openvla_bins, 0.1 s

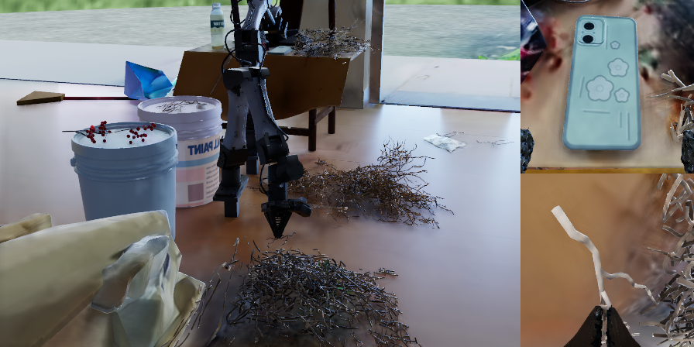R 51 171 1855, 0 99 -15, 39 -14 -91, 6. L 61 -578 2739, 30 42 86, 93 6 -36, 94. Camera 820, -1 -95 -32

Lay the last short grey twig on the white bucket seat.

128 128 128 129 128 128 5 128 128 128 128 128 128 255
